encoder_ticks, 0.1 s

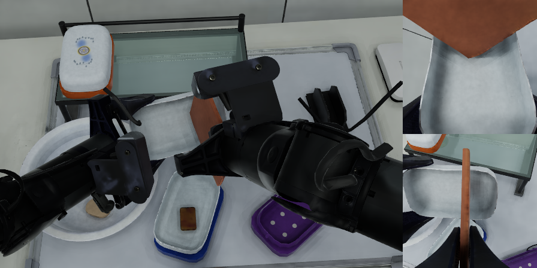R joints 59 86 -71 -29 47 53, 286 -24 255, 60 27 -75, 31 -94 -9, 6. L joints -28 87 -37 29 -24 40, 340 65 192, 68 -61 -40, -58 -13 -81, 77. Camera 2 7 729, 52 -2 -85, -5 -100 -1
2714,3029,1235,1715,2587,2655,6,1731,3037,1626,2374,1771,2503,77

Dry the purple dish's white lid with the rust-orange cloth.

2740,3061,1210,1745,2545,2637,0,1731,3037,1626,2374,1771,2503,66
